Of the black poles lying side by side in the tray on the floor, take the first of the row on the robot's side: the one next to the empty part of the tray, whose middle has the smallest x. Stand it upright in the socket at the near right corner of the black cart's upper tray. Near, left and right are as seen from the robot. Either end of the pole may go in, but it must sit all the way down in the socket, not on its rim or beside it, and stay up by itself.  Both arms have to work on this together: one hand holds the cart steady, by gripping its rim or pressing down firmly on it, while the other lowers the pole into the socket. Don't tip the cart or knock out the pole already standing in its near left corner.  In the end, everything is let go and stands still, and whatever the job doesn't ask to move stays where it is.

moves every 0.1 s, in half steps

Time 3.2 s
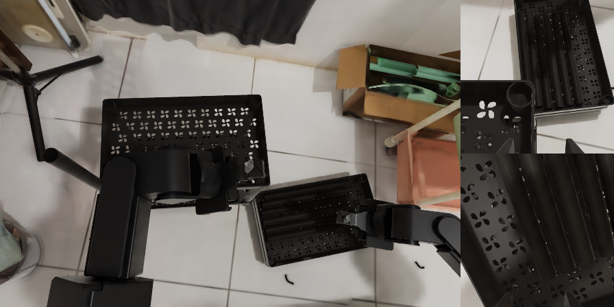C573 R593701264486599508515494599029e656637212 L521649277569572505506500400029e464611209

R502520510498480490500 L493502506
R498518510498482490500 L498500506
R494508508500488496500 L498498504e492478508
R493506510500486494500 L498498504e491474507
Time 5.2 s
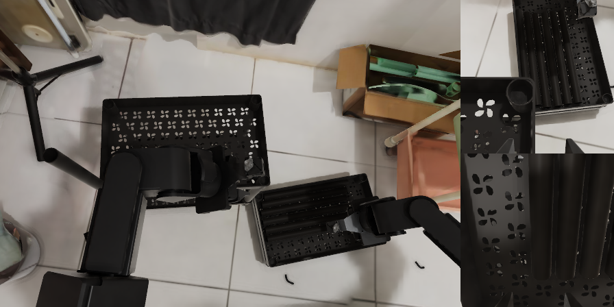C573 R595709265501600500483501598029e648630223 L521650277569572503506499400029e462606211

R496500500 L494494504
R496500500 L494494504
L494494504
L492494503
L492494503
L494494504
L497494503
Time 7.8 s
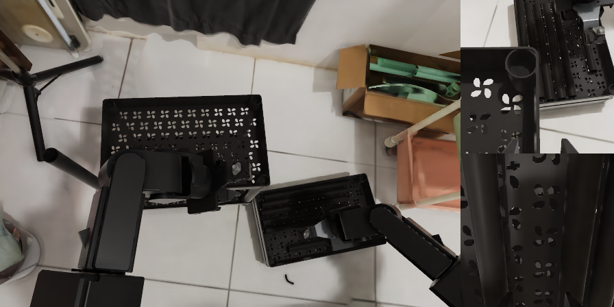C573 R580718262500600500481500598029e634633225 L517657278569572504506500400023e462604212

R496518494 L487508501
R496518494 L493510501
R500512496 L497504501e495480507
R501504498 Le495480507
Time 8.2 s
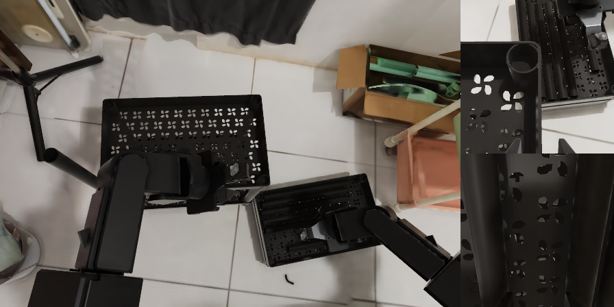C573 R580721262500600499481501598029e632633225 L517658278570571505506500400021e461603212

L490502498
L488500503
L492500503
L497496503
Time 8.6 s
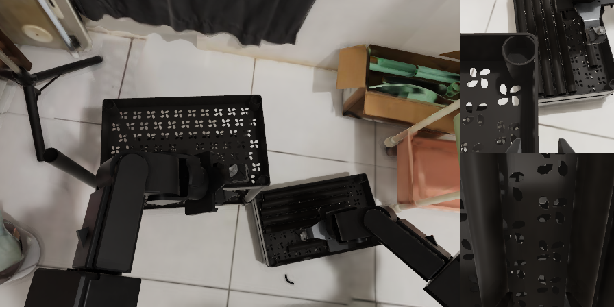C573 R580721262500600499481501598029e632633225 L516659277569572504506500400021e461602212

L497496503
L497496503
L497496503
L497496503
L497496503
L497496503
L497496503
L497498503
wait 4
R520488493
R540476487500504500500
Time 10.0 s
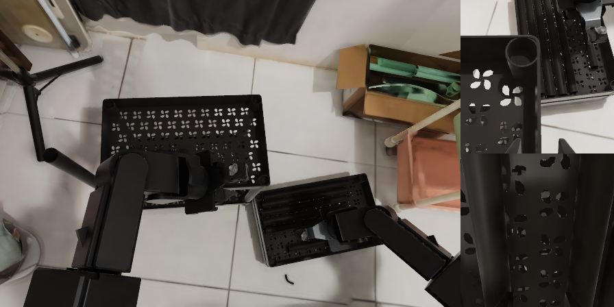C573 R582719262502600499482501598029e634633225 L516658278569572504506500400021e461601212

R551484482
R546506474
R531514468
R518508473
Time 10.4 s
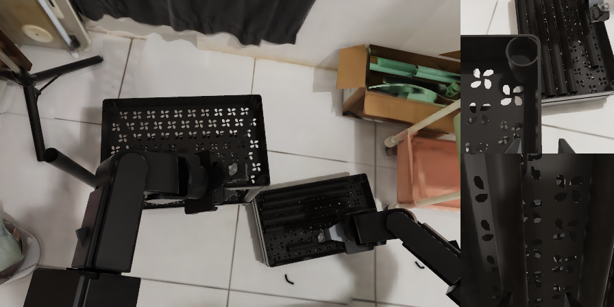C573 R590718260502600500483500599029e642634222 L516658278569572504506500400021e461601212

R519504482
R516506483
R511512483
R508518482
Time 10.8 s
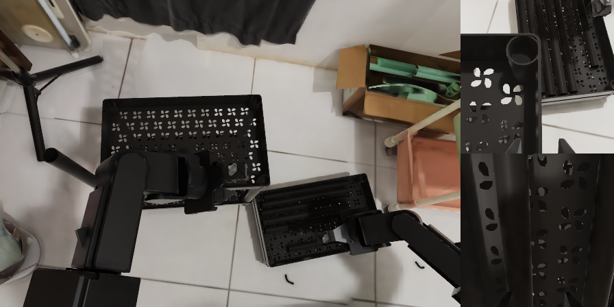C573 R592718260501600500483500599029e645634221 L516658278569572504506500400021e461601212

R511520483
R515524480
R517522481
R518520479
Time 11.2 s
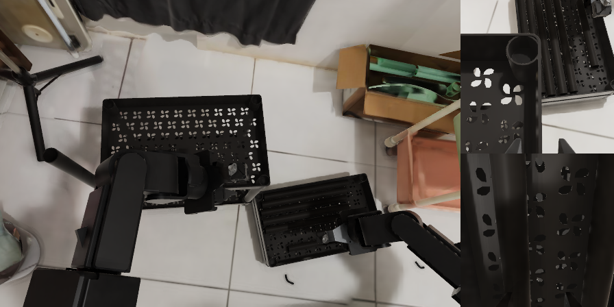C573 R591719260499600501483499598029e645634221 L516658278569572504506500400021e461601212

R517518481
R516516483
R516514483
R513514484
R513514484
R514514482
R514514482
R513514484
R513514484
R513514484
R513514484
R513514484
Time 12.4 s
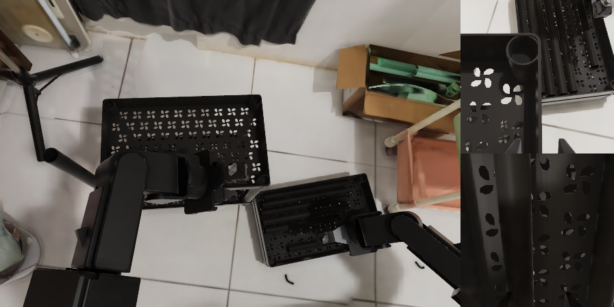C573 R592720259499600500483500599029e645634221 L516658278569572504506500400021e461601212

R513512486
R508508491
R503502497
hold
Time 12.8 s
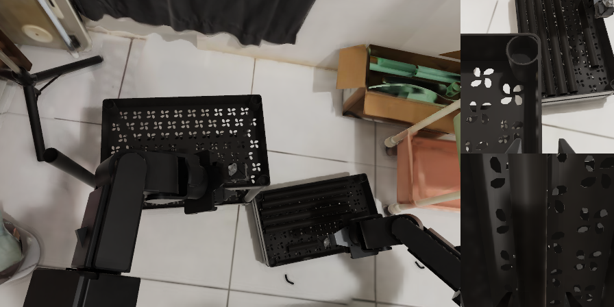C573 R593721258500600499483501599029e645635220 L516658278569572504506500400021e461601212

hold
R499504497
R500510494
R500514494
R501518492
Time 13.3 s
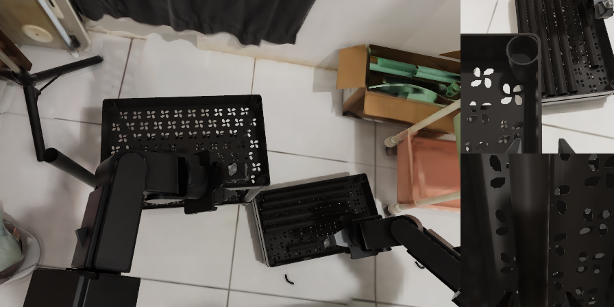C573 R593722257500600500483500599029e645635220 L516658278569572504506500400021e461601212

R500516496
R493514495
R491514496
R486512496
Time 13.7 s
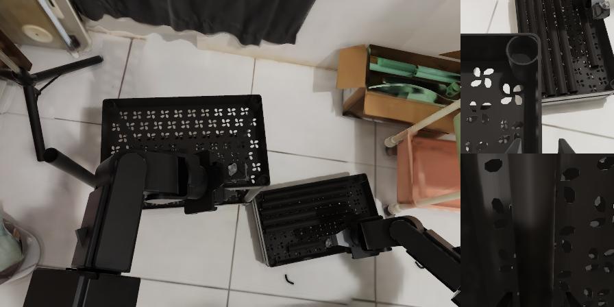C573 R596725257501600500484501599029e645635220 L516658278569572504506500400021e461601212

R482508497
R479506498
R481506499
R480506500
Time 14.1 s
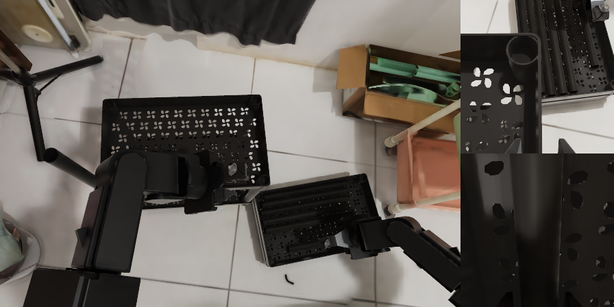C573 R596727257501600499484501599029e644635220 L516658278569572504506500400021e461601212

R480506500
R500500500
R500500500
hold
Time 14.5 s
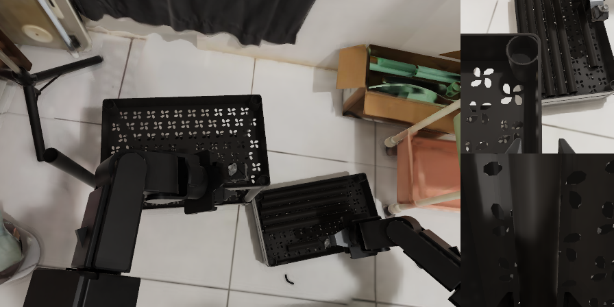C573 R596727257500600500483500599028e644635220 L516658278569572504506500400021e461601212

hold
hold
R497500501500500500472 L500500500500500500495
R497500501500500500472 L500500500500500500495
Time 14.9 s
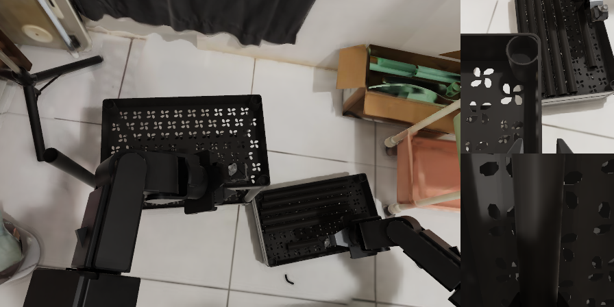C573 R596727257500600500484500599017e644635220 L516658278569572504506500400017e461601212

R498500499500500500484 L500500500500500500494
R498500499500500500485 L501500498500500500494
R496500498500500500485 L500500500500500500495
L501500498500500500495
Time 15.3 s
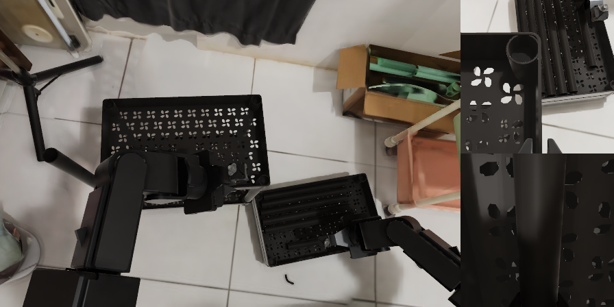C573 R596727257500600500484500599017e644635220 L516658278569572504506500400007e461601212

R496500498 L503500499500500500495
R496500498
R496500498
R496500498
R496500498
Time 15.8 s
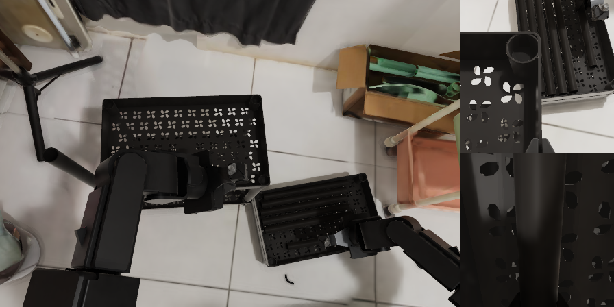C573 R596727257500600500484500599017e644635220 L515658278569572504506500400002e461601212

R496500498
R496500498
R496500498
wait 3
R498486499
R498472499
R497448503502502505490
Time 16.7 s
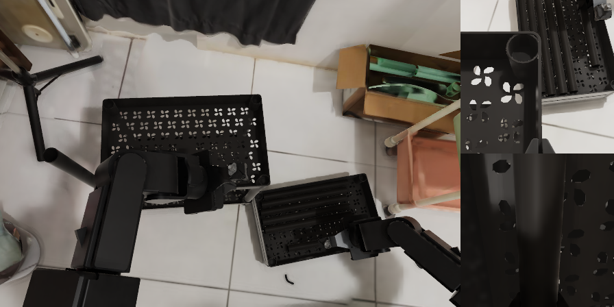C573 R596725256502600499484502599017e646635220 L516658278569572504506500400002e461601212

R493428506502506510490
R487400514506510516490
R478384517510512522490
R467374521512514527490
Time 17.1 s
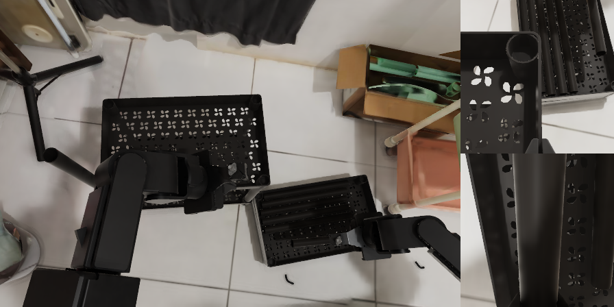C573 R594710257495600500490500600017e654635216 L516658278569572504506500400002e461601212

R465374522514516530490
R459378524514518530490
R456380521512518529490
R451382523512518527490
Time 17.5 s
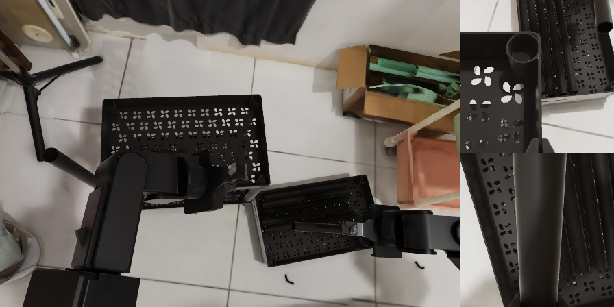C573 R586686261476597508507493600017e659635212 L516658278569572504506500400002e461601212

R448384526512518527490
R437386525512516529490
R426388525514516530490
R414386529513514531490e470494529
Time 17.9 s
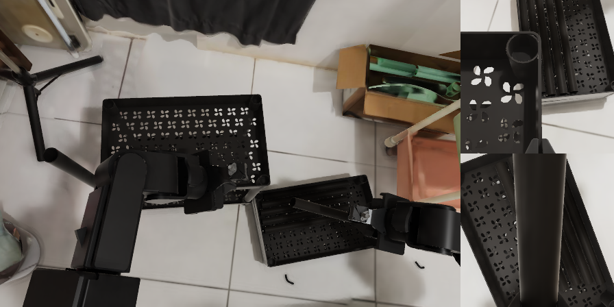C573 R576668265462591517524491597017e656637212 L516658278569572504506500400002e461601212

R415384531513514531490e467486538
R420386540516514524490
R409390535514514528490
R401396534514516530490
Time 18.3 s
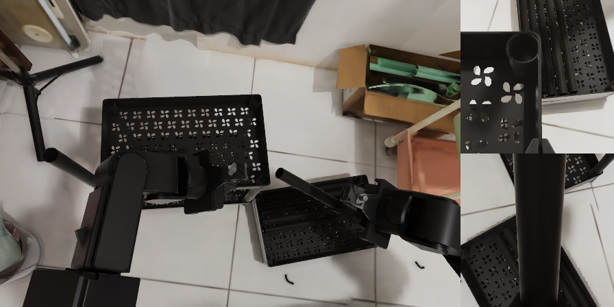C573 R560652271451583527537491592017e647636217 L516658278569572504506500400002e461601212

R407400539514518530490e432490537
R404402542514516530490e431484540
R406410543516516524490
R405432534510514524490
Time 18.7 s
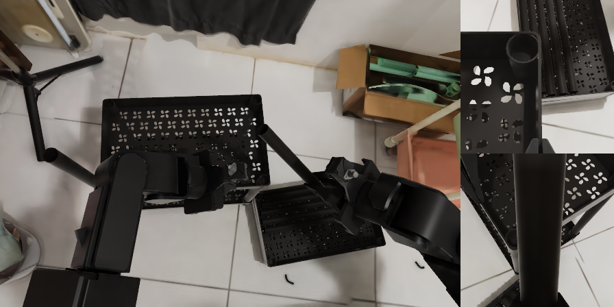C573 R542636278441570541551493586017e634636222 L516658278569572504506500400002e461601212

R418456528505510519490
R438466534506512516490
R460472527505508509490
R459480520504506510490
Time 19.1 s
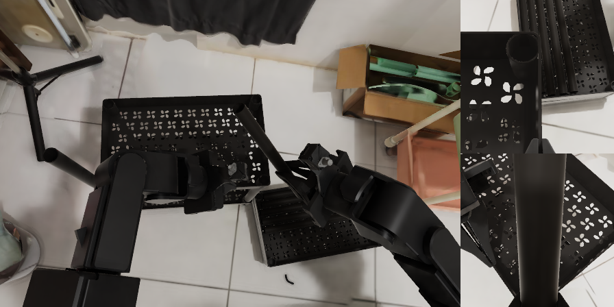C573 R532633282438564546557496582017e623636223 L516658278569572504506500400002e461601212

R461482525507510514490
R457488519505510513490
R465492511502508510490e478488510
R475500509501504507490e490488513
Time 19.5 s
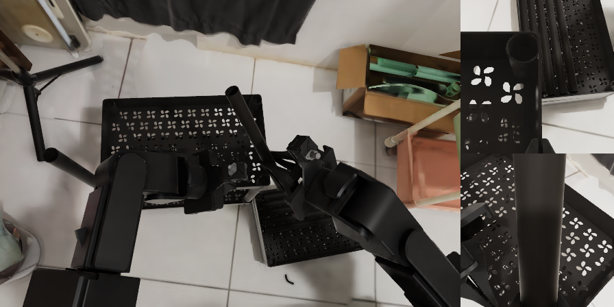C573 R524632285436556553563499578017e618636223 L516658278569572504506500400002e461601212

R483506510503502503490
R490500518503504503490
R488498512503504503490
R486496507
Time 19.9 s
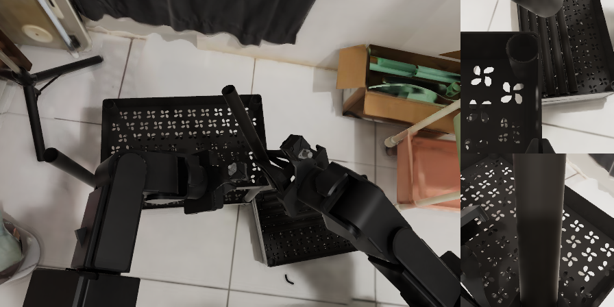C573 R523634287436554555565499576017e617636224 L516658278569572504506500400002e461601212

R486498503503500503490e501488513
R489502506503502503490e505486513
R497504507
R508494517
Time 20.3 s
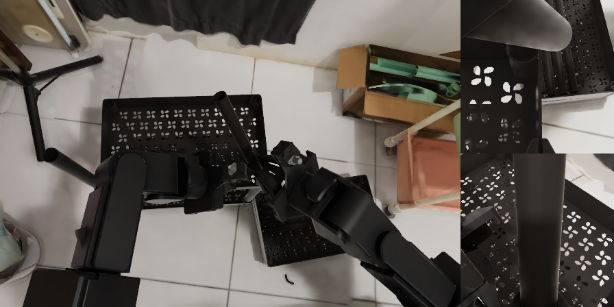C573 R520636286435553555565501576017e616635224 L516658278569572504506500400002e461601212

R509488515
R507486514
R507486514
R507486514
R507486514
R507486514
R506490511
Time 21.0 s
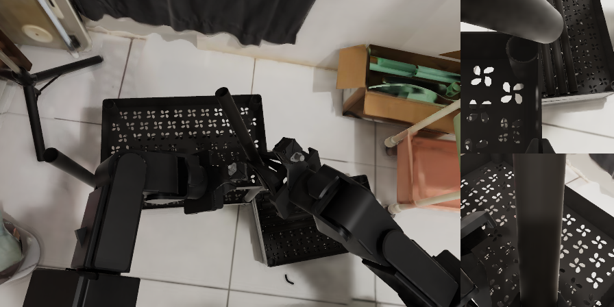C573 R521635287436553555565500576017e617635225 L516658278569572504506500400002e461601212

R504496506
R503500503
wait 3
R502504505
R501508509
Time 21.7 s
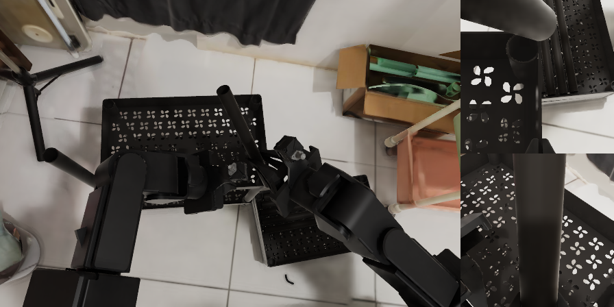C573 R521635288436552556566499576017e617634225 L516658278569572504506500400002e461601212

R501510509
R500510504
R501508503e509490510
R499504502e509490510
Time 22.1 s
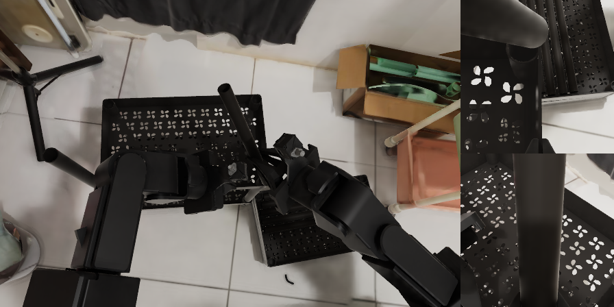C573 R521637289436552556566500575017e617634226 L516658278569572504506500400002e461601212

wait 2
R495500496
R495500496
R497500497
R497500497
R497500497
R497500497
R497500497
hold
R497500497
hold
R499508497
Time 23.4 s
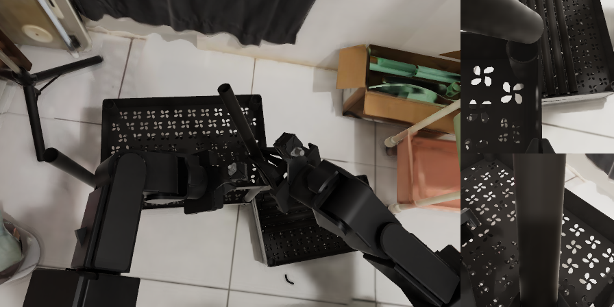C573 R521637289436553556566499575017e618633227 L516658278569572504506500400002e461601212

R499516497
R499524497
R501530498
R503530497
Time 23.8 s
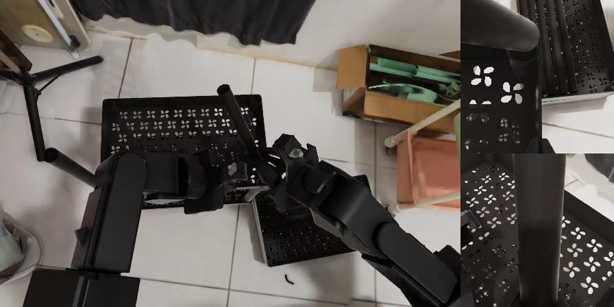C573 R521638289435551557565499576017e618633226 L516658278569572504506500400002e461601212

R500526500e505496504
R497524503e503492508
R502522505
R505524509
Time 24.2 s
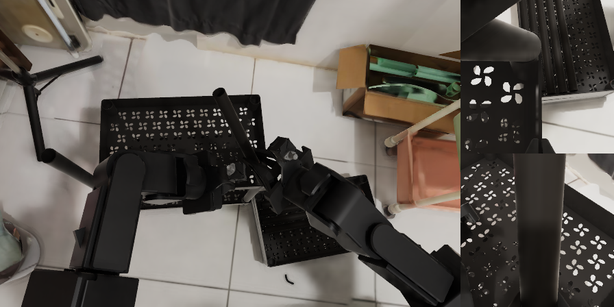C573 R520640289435551557565500576017e618633227 L515658278569573504507500400002e461601212

R502524510
R502520505
R501518503
R502516501
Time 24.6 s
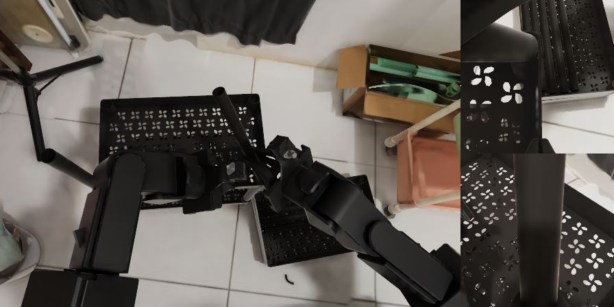C573 R520641290435551557565499576017e618633227 L515658278568573505507500400002e461601212

R504516502
R504516502
R502516501
R502516501
R502516501
R504516502
R510518498508500508490
R515520491516498518490
R527524483519500521490
R533524479518502523490 L504500495
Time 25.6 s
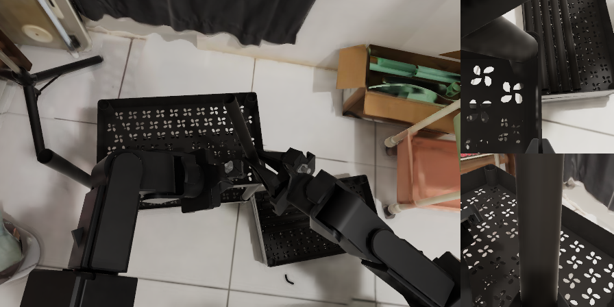C573 R520639289428532562564498576017e622637223 L514658279568573506508500400002e460601212

R533524479518502523490 L504500495
R534526482517502522490 L505500498
R531528483514502519490 L505500498
R530532485510502513490 L505498498
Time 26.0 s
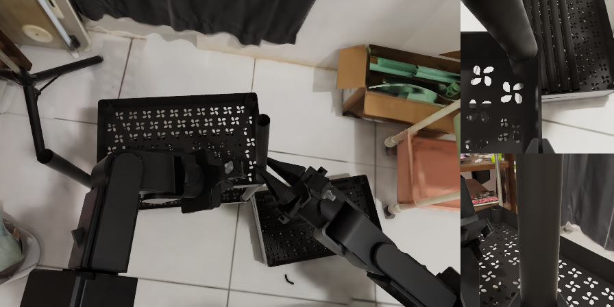C573 R524638286424507564565498576017e627642216 L514658279568573505508500400002e461601212

R527534488508502512490 L505500498
R526532489509504510490 L504500500
R525530491509504510490
R524522490508502512490
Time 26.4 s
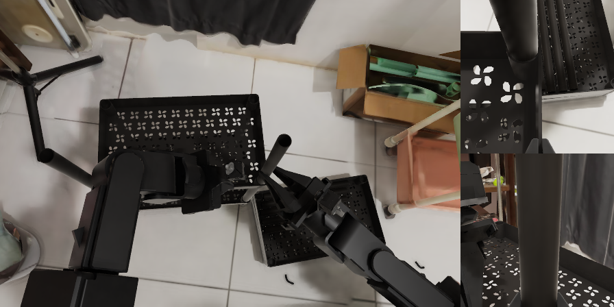C573 R526639283424493565565498576017e629645213 L514658278568573504507499400002e461601212

R520524493504502506490
R514522497
R511520500
R511520500
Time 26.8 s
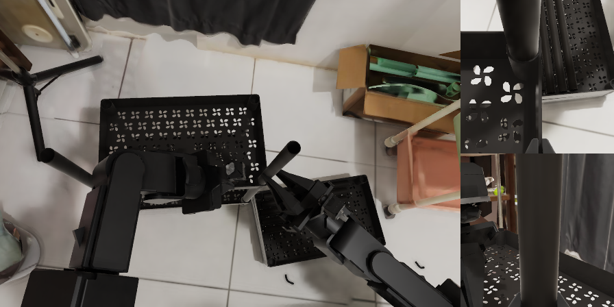C573 R527639283424489565565499576017e630645211 L515658278569573504507500400002e461601212

R511520500
R511520500
R511520500
R509520499
R509520499
R509520499
R509520499
R509518499
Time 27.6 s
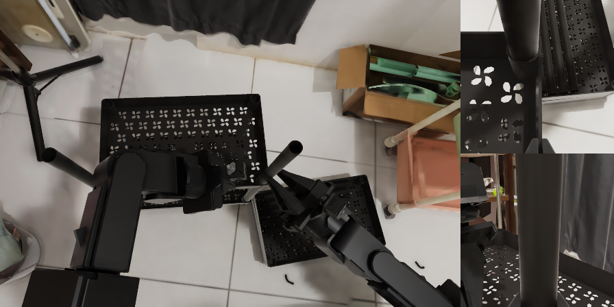C573 R528639283425489565565499576017e630646211 L515658278569573505507500400002e461601212

R509518499
R508516501
R505520504494500498490
R503524508491500496490
R505522509491502496490
R504520506493502495490
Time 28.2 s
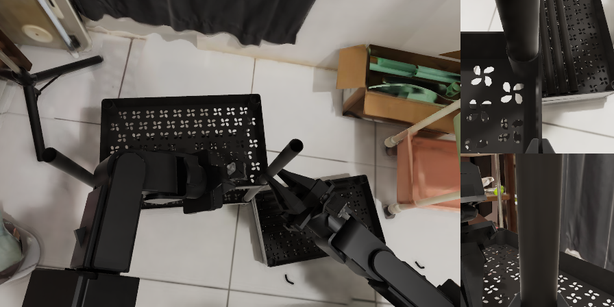C573 R528639283424490565565500576017e630646211 L515658278569573504507500400002e461601212

R502522505493502495490
R503520503495502496490
R503520503495502496490
R503520503495502496490
R503520503495502496490
R503520503495502496490
R498502499496500498527 L500500500500500500535
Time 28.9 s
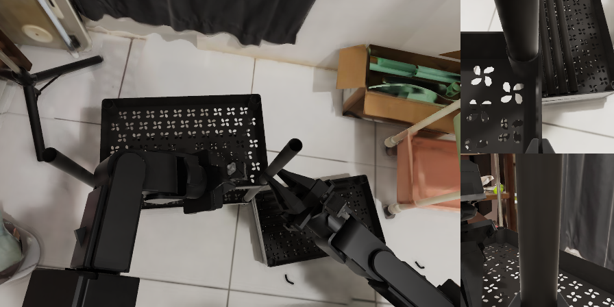C573 R528640283424491565565500576018e630646211 L515658278569572504507500400007e461601212

R493482495500500500527 L500500500500500500535
R493482495502500501522 L498500499500500500524
R491470496505498504500 L498500499499500502505e497490503
R501472487505498504500 L496476500e488474502
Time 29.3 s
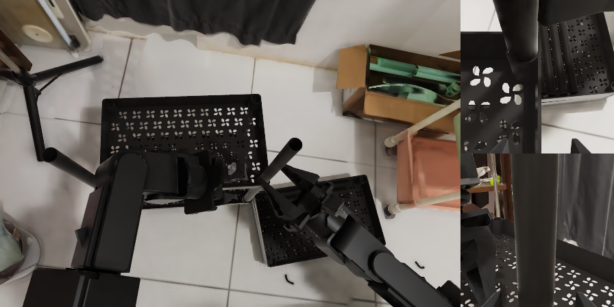C573 R529642283425494566566500575042e631646210 L516658278569572504507498400035e460600212

R510472481505498504500 L493448497
R535470465505498504500 L484428491
R549466456505498504500 L487430475
R537460464507498505500 L491462470
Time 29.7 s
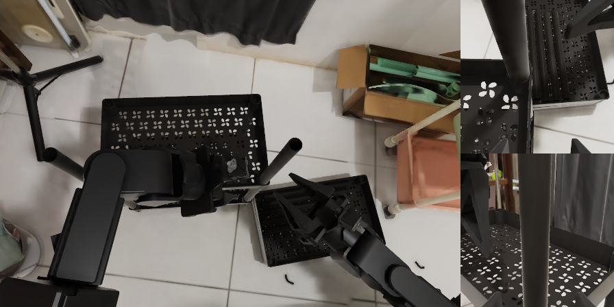C573 R536644277425496566566500575042e638648205 L515646275570572505508499400035e455594209

R531456474506498507500 L497484460
R528450479505498509500 L506490455
R535452480506498507500 L506492446e469480465
R531464483504498506500 L499502452e474484469
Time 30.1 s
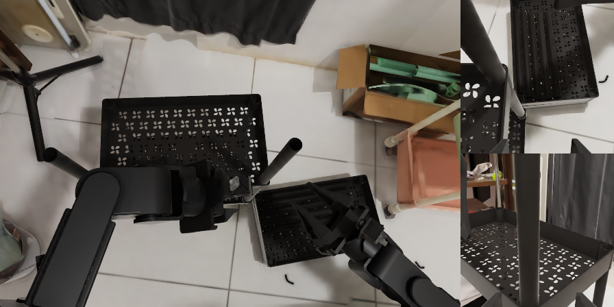C573 R543642273425496566566499575042e645648201 L515643269569573506508500400035e450590205

R511462489506498507500 L501504468
R508460492506498507500 L505498487
R508460491506498507500 L502502494
R515462491506500507500e509502489 L500502496
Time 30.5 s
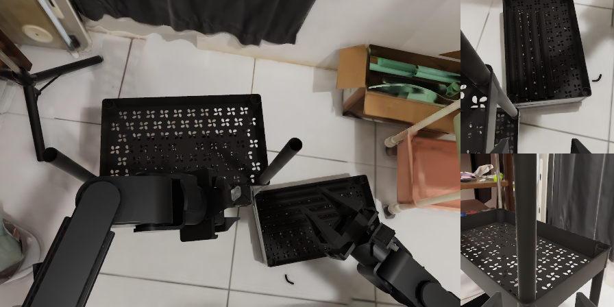C573 R546641272424495565565499576042e648648200 L515643266569573505507500400035e449590203

R512466492504500506500 L500502496
R509466493504500506500 L500502496
R509462493506498507500 L500502496
R513462495504498506500 L500502496
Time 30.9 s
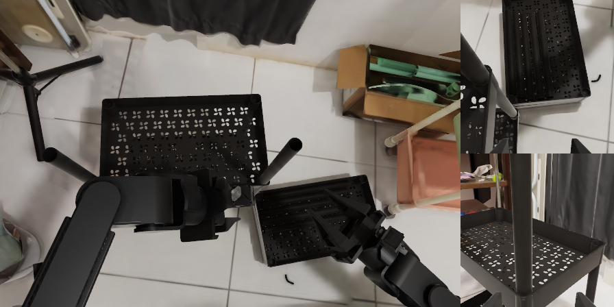C573 R549641270425495566566500575042e650648197 L515643266569573505506500400035e449590203

R506466496504498506500 L499502497
R499466497506498507500
R494468498504500506500
R494470500504500506500
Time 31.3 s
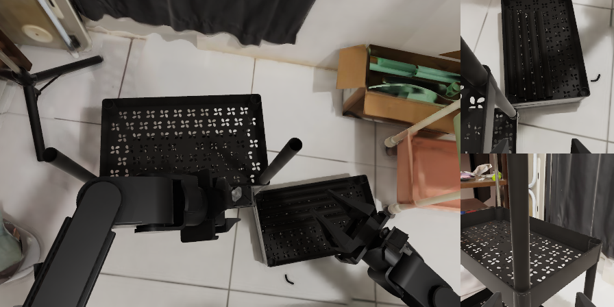C573 R550641270425495566566500575042e651648197 L516643266569573504506500400035e449590203

R493466497506498507500
R492468499504498506500
R494468500504498506500
R494466500506498507500
R494466500506498507500
R494468500504500506500
R494468500504500506500
R494466500504498506500
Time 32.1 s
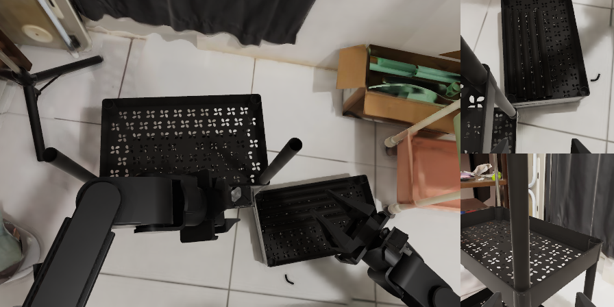C573 R550641270425495566566500575042e651648197 L515643266569573504506500400035e449589203

R492466499506498507500
R494466500506498507500
R494468500504498506500
R494468500504500506500
R496466500504500506500
R494466500506498507500
R492466499506498507500
R494468500504498506500
R494468500504498506500
R496468500504500506500
R496468500504500506500
R494466500506498507500
R492466499506498507500
R494468500504500506500
R494468500504500506500
R494466500506498507500
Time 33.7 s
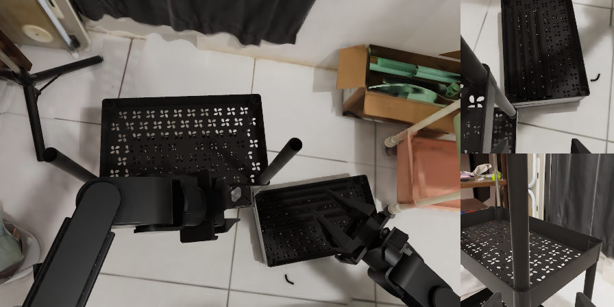C573 R550641270425495566566500575042e651648197 L515643266569573504506500400035e449589203

R492466499506498507500
R494468500504498506500
R494468500504498506500
R494468500504500506500
R494468500504500506500
R494466500506498507500
R492466499506498507500
R494468500504498506500
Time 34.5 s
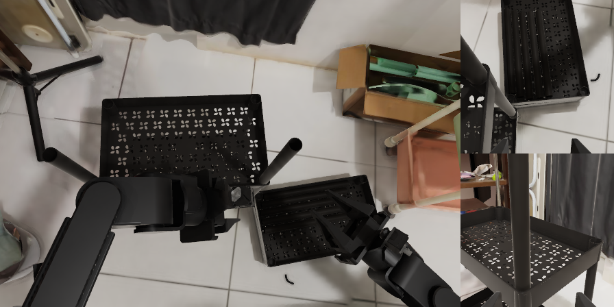C573 R550641270425495566566500575042e651648197 L515643266569573504506500400035e449589203

done
